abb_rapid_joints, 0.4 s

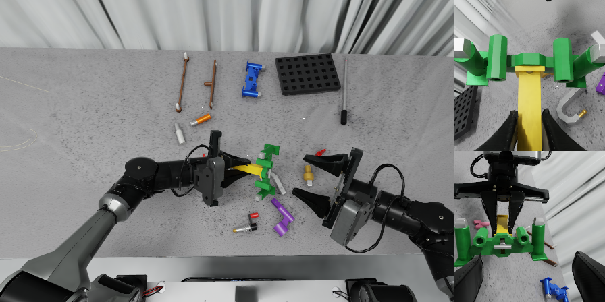R joints -3 58 -35 -95 -62 23, 227 -97 194, 43 88 -21, 63 -13 76, 72. L joints -20 84 -45 90 -53 -22, 270 15 119, 19 -94 -29, -78 4 -63, 18. Camera 61 52 740, 37 0 -93, 2 -100 0
T_ROB_R: MoveAbsJ [-3.2,57.9,-35.2,-94.5,-61.5,22.8], vmax, fine, tool0;
T_ROB_R: g_MoveTo 71.8;
T_ROB_L: MoveAbsJ [-20.3,84.4,-45.5,90.0,-52.7,-22.4], vmax, fine, tool0;
T_ROB_L: g_MoveTo 18.0;

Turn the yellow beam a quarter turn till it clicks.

T_ROB_R: MoveAbsJ [-1.1,62.0,-41.8,-88.6,-47.6,30.0], vmax, fine, tool0;
T_ROB_R: g_MoveTo 71.7;
T_ROB_L: MoveAbsJ [-20.2,84.4,-45.1,89.7,-51.9,-22.3], vmax, fine, tool0;
T_ROB_L: g_MoveTo 0.0;
